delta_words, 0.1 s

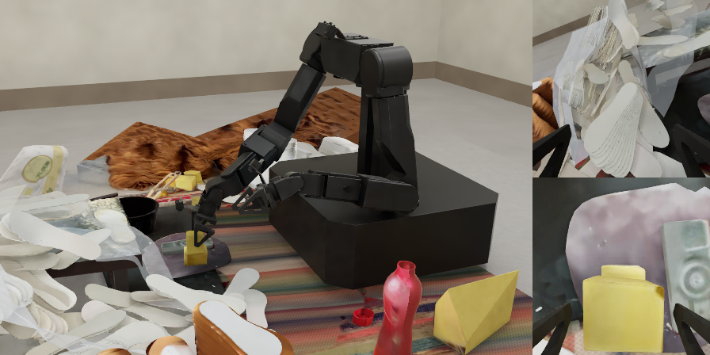R -227 860 1792, -38 92 -8, -19 0 98, 99. L -74 651 1534, -89 33 -31, -22 29 93, 99. Camera 962, 0 34 94, 100 0 0

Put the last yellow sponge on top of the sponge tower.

R right 11 up 33 away 4 ccw 1 tipleft 1 open 1
